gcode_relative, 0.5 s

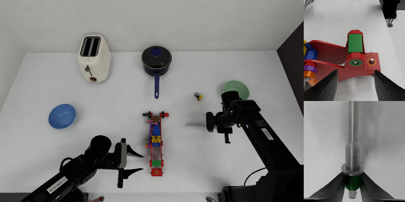R 298 -307 44, 6 -4 -100, 99 -9 7, 18. L 134 49 110, 0 -88 -47, -100 0 0, 41. Camera 56 -1 805, 44 1 -90, 0 -100 -1

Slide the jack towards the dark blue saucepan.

T1 G91 G1 X-69.5 Y97.9 Z43.8 A10.9 B1.4 C-42.5 S0.0
T2 G91 G1 X-0.2 Y-0.8 Z-0.8 A0.0 B0.0 C0.2 S41.5
